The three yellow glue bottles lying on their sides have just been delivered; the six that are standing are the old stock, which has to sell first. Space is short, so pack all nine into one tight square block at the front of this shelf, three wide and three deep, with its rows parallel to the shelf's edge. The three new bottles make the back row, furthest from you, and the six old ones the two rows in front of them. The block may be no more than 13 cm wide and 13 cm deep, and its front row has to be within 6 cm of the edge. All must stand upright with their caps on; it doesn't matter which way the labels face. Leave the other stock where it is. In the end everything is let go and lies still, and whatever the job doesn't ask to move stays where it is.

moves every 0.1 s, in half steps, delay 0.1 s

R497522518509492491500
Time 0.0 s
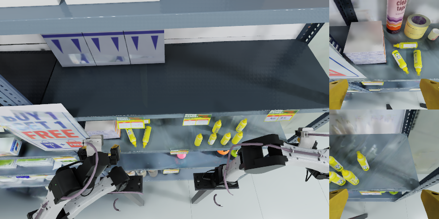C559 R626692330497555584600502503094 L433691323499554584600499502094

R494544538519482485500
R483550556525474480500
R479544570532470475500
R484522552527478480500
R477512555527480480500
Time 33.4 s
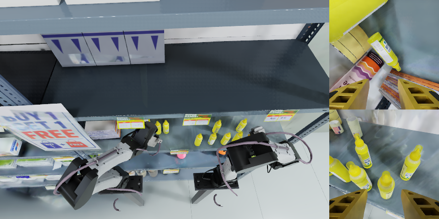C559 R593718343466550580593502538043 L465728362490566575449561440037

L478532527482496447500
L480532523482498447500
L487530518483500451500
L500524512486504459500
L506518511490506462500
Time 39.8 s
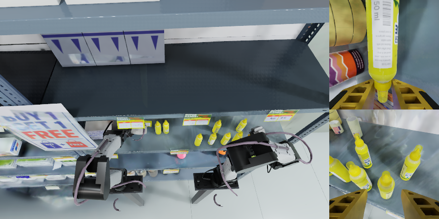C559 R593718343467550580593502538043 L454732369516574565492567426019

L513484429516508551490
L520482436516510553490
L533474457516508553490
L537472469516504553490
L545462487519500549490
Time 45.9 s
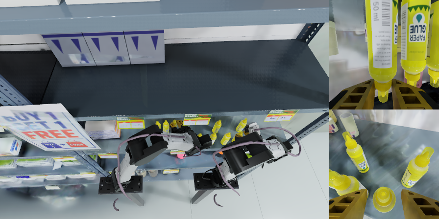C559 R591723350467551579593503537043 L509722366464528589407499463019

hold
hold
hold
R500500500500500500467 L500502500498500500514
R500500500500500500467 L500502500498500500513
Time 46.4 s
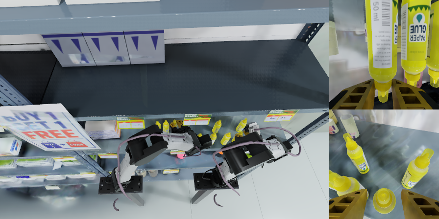C559 R591723351467551580593503537035 L509722366464528589407499463020

R500500500500500500484 L500502500498500500509
R500502500500500500491
R500500500500500500491
R500500500500500500491
R500486500 L502486498
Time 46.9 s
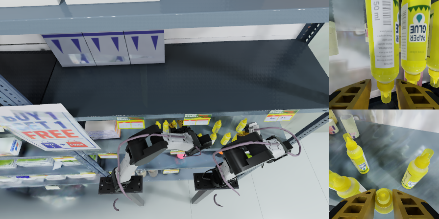C559 R591723351467551580593503537020 L509722366464528589407499463031

R500470500 L503472496
R499448520506502503490 L514464474
R503432543512504504490 L530460452503500492500
R494428562519506511490 L525458453506502473500
R483430568521508519490 L519464458509504457500
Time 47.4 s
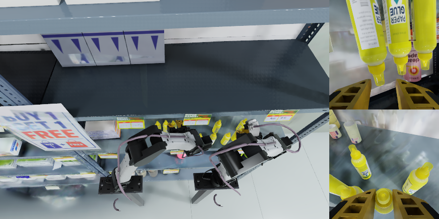C559 R589718354466549581592501538020 L508717362461528588408491462031

R475444555516508527490 L499468469504504462500
R465472545507506533490 L468464475503502470500
R467494545505504533490 L447474474504500476500
R466506547503502531490 L431480475503500480500
R475506529497504530490 L454488483502500486500
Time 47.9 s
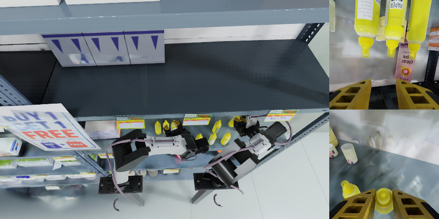C559 R585710367466535587592496538020 L502709357469533589408514463031

R469500532494504525490 L452490486502498488500
R463494543498504516490 L441496489504498488500
R453492553498504512490 L421496488504496486500
R472500534494508515490 L442494493503496492500
R469502530490514511490 L444496493503496494500
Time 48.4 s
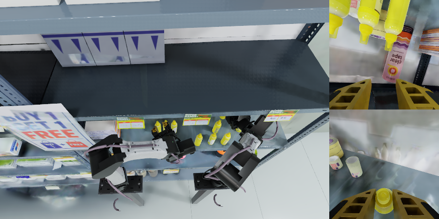C559 R576708377459528587591500542020 L489706354472533590411527462031

R459498532491514503490 L440502493503496494500
R445490540495514495490 L423498490503494492500
R469494532495518495490 L440496493503496494500
R470504526493522493490 L442498493503496494500
R460510520494524489490 L436502492503494494500
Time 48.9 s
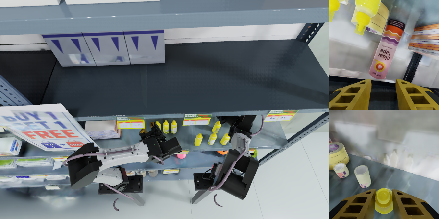C559 R562706382459530586590500543020 L476704353471532590416536460031

R446510520496522485490 L423500488503494494500
R473508518498524486490 L443502491503496496500
R477512515498528486490 L443504489503496496500
R469516507499528482490 L437508486503494496500
R453518503501526480490 L426508484503492494500
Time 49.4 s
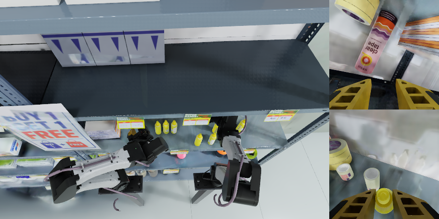C559 R547709383463535586591494542020 L462703351469530590421545458031

R479512507500526484490 L447506490503494496500
R486512500500530484490 L449512488500496498500
R477514492500528484490 L444516483501494496500
R462518482501526482490 L432518479503492494500
R483512491502528484490 L452512484
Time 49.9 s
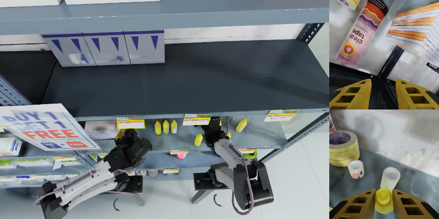C559 R532713380467539586590485541020 L447703347465528590430556456031

R497506479502528486490 L479514493495500505500
R497506465502528488490 L500512500493504507500
R488506449500524488490 L504512501493504505500
R499500465503524492490 L504510501495504503500
R508492463503524496490 L504508501
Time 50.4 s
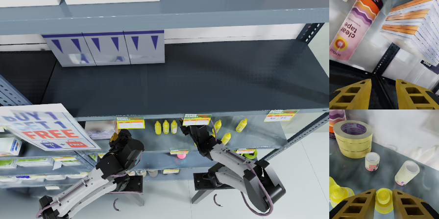C559 R521716370472543586589479540020 L442704346464527589431557455031

R507488453498522498490 L502510502
R499482439498520500490 L502506502
R504472462503520505490 L502504500
R488466474504520513490
R471466475501518516490
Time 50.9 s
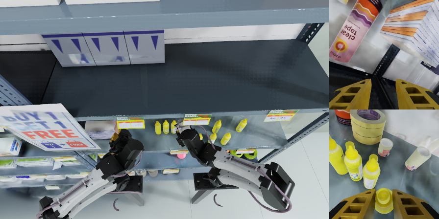C559 R517719356474550582588477542020 L443705346465528589430556455031

R455472467499514520490
R468472483501518516490
R467478505499520520490
R460482522496520524490
R454486523496516524490
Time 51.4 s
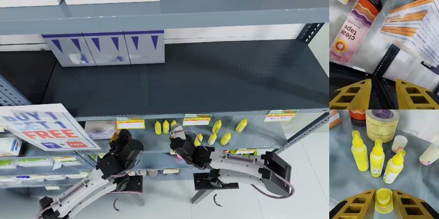C559 R508720349470553579589487543020 L442705346465528589430555455031

R455486519495512521490
R465484517498508516490
R472484522502508512490
R480486527505508507490
R486490528506508503490
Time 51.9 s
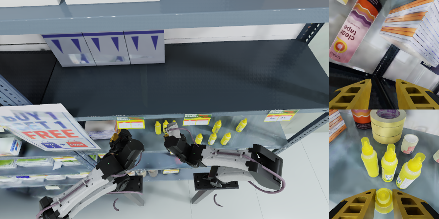C559 R501722350466554577591498541020 L442705346465528589430555455031

R489490529506508501490
R493492531504508501490
R495494532504508499490
R493498529505506497490
R496498526505506495490
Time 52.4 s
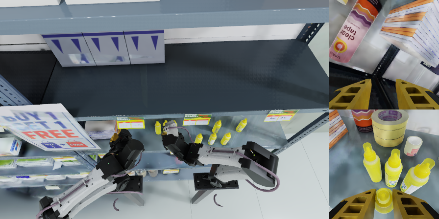C559 R499723353465552578592502540019 L442705346465528589430555455031

R501498520503506494490
R503498517503506494490
R503498517503506494490
R503498517503506494490
R503498517503506494490
R504498513503504494490
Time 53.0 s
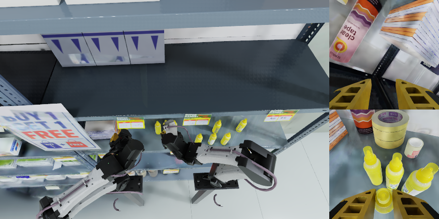C559 R498723354465552578592502540019 L442705346465528589430555455031

R505498509503504494490
R505498507
R505498505
R505498505
R506498503
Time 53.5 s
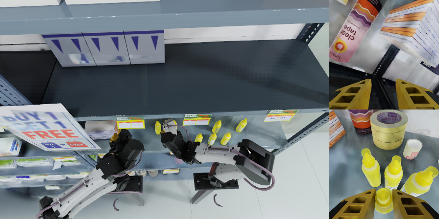C559 R498723355467552579592500539019 L442705346465528589430555455031

R504498503
hold
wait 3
R496500501
R491502505
R491502505
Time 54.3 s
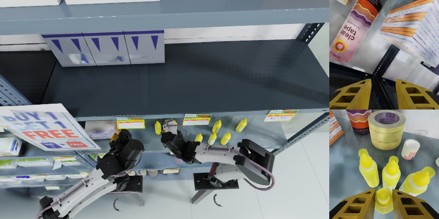C559 R498723356469552580593498538019 L442705346465528589430555455031

R493504503
R496504499
R496504499
R496502497
R496504497
R496504497
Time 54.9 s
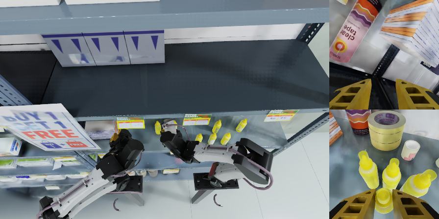C559 R498723357469552580593498537019 L442705346465528589430555455031

R496504497
R498504498
R498504498
R498504498
R499504496
R499502496
R498502498498498502514
R498502498498498502513
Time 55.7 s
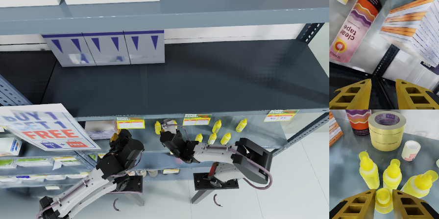C559 R497723357469551580593498537021 L442705346464528589430555455031

R500502498498498500509
hold
hold
R504500501
R504486499
R507470495
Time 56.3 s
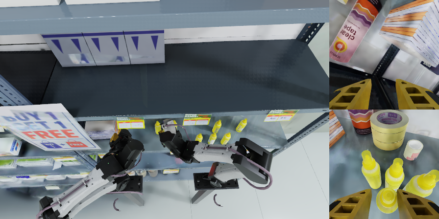C559 R497723356468553579592499539031 L442705346464528589430556455031

R510458475
R509442457506502511500
R526436464508496515500 L516506504498502490500
R550436477508492515500 L533512509495504477500
R554450488506490511500 L539516512494506473500
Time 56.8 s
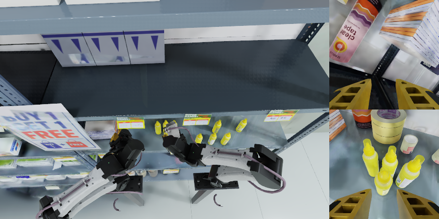C559 R503719349467554577591498541031 L443705346464529589431556454031

R562472493504488503500 L547520511495508465500
R565484496502486498500 L551520510494510461500
R571484497502484498500 L559520509495510457500
R569482497504484499500 L566520508493510454500
R564486494505482497500 L567520508493510452500
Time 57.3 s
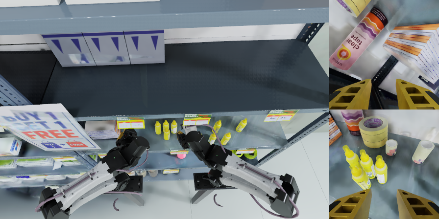C559 R520712350465551578591501540031 L451708349473538588440565454031

R552492490503480494500 L564518506493508454500
R548494491503480494500 L570520505492510450500
R548496493501478494500 L583522503488510446500
R547490497501478496506 L591522500487510441500
R539484498503474496506 L595522499485510439500
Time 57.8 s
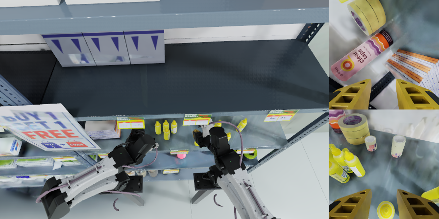C559 R540712351471554579594500535033 L463711351488547587456577453031

R535470499506470499507 L594520496484510437500
R538464504508470499500 L594518494481510438500
R516462504512468498500 L570514491485508453500
R517462505517468497500 L566512490484508457505
R534464505517474497500 L568510490484508457505
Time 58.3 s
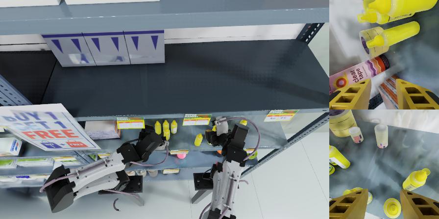C559 R554713352470559575594503535040 L478714351507555583480583448032

R543468509515480496500 L566504492486508459500
R548470505519480493505 L568504490484508459500
R557470501522482491505 L572502491483508455500
R552470502522484489500 L566502492484508459500
R554478494524484488500 L567502488482508459500
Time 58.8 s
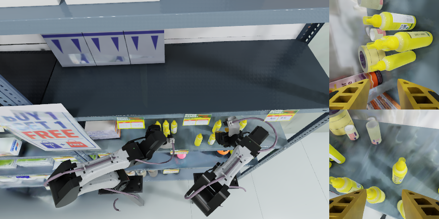C559 R566714350466560573593509535044 L489716352522557579498581442035

R555490482522490487500 L569500488478510456500
R549490485523490483500 L561498487482510461500
R540504478525490484500 L561498483478510458506
R533516469526494486500 L566500482477510456506
R524512477523494485500 L553500484479510464500
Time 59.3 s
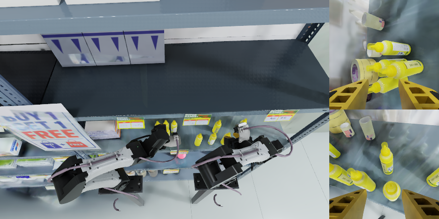C559 R576717344466556576593511534044 L499716351537557573514574435039

R509504493521490483500 L556504480476510462500
R497494504516490488500 L562502479474510458500
R495494505511494496500 L570508477469510453505
R495494505508498499500 L571512473465512452505
R495494503508500501500 L570516468461512451500
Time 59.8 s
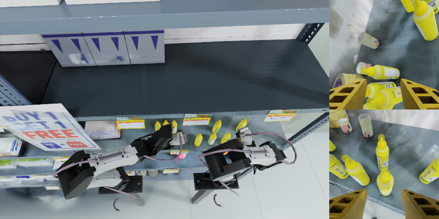C559 R578719342467553578593502538044 L511716350554554565529560426044

R497494504506500503500 L566518466459514453500
R498496502 L562522463458514455500
R500498502 L556524462458514459500
L536528465466512472500
L528530466467512477500
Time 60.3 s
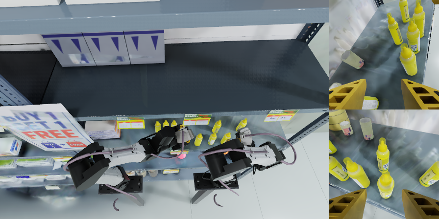C559 R578718342467550580593501538044 L524715348572545553540535415045

L525526469469512477500
L523528469471512479500
L515530470474510486500
L510528475476510486500
L509526479478508486500
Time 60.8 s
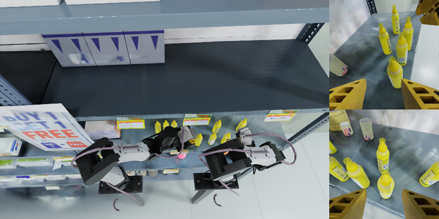C559 R578718342467550580593501538044 L531716346581539544541517410045

L509528481478508486500
L506530485478508486500
L502528484478508488500
L496528485481508495500
L493524483486506498500
